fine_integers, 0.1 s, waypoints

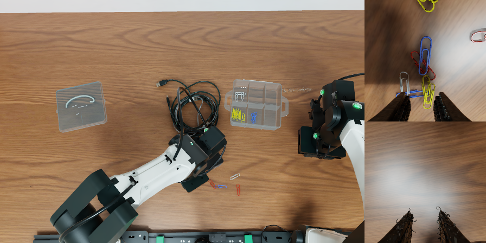R 236 -274 111, -2 0 -100, -14 -99 0, 17. L 187 44 30, 0 2 -100, -85 -53 -1, 17. Camera 41 30 897, 34 3 -94, 1 -100 -3
23614,-27399,11120,-31331,2142,280,1701,18700,4398,3041,-27318,15230,197,1698

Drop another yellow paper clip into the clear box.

23556,-27366,11051,-31388,2137,352,1810,17942,4314,2896,-26690,16394,243,1828
